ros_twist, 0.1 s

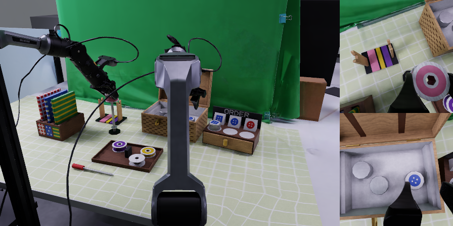R 526 -167 130, 47 -7 -88, -16 -99 -1, 49. L 450 114 161, 53 -21 -82, -37 -93 0, 50. Camera -370 -413 490, 87 31 -39, 34 -94 0

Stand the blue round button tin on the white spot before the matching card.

right_twist: {linear: {x: 0.005, y: 0.015, z: -0.032}, angular: {x: 0.00, y: 0.00, z: 0.00}}
right_gripper: {position: 0.048}
left_twist: {linear: {x: 0.001, y: 0.001, z: -0.004}, angular: {x: 0.00, y: 0.00, z: 0.00}}
left_gripper: {position: 0.008}
